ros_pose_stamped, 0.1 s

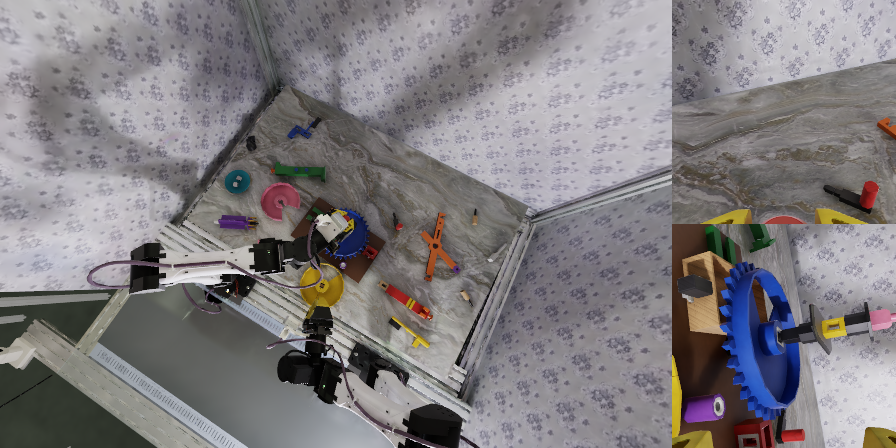R 95 -29 155, 87 44 -21, 31 -17 93, 50. L 332 15 259, 91 -34 -23, -35 -94 1, 19. Camera 168 -44 942, 20 11 -97, 50 -87 0
right_pose: {position: {x: 0.0954, y: -0.0290, z: 0.1553}, orientation: {x: 0.500, y: 0.594, z: 0.581, w: 0.245}}
right_gripper: {position: 0.0495}
left_pose: {position: {x: 0.3322, y: 0.0155, z: 0.2591}, orientation: {x: 0.774, y: -0.135, z: 0.608, w: 0.112}}
left_gripper: {position: 0.0194}

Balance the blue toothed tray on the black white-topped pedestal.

left_pose: {position: {x: 0.3331, y: 0.0157, z: 0.2523}, orientation: {x: 0.775, y: -0.131, z: 0.609, w: 0.110}}
left_gripper: {position: 0.0000}
